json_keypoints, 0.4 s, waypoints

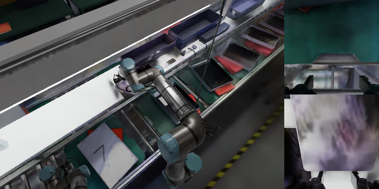R 725 -249 369, 42 0 -91, -1 100 0, 55. L 458 411 45, 0 0 -100, -100 0 0, 87. Camera 99 38 1269, 41 -32 -86, -61 -79 0
{"right": {"points": [674.1, -248.7, 477.7, 725.2, -286.3, 369.1, 724.7, -211.0, 368.9]}, "left": {"points": [458.2, 411.4, 165.0, 404.4, 411.4, 45.0, 511.9, 411.5, 44.9]}}

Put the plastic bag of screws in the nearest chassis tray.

{"right": {"points": [656.6, -249.6, 478.5, 707.9, -287.2, 370.0, 707.5, -212.1, 369.8]}, "left": {"points": [458.1, 411.3, 165.0, 404.5, 411.3, 44.9, 511.8, 411.6, 45.0]}}
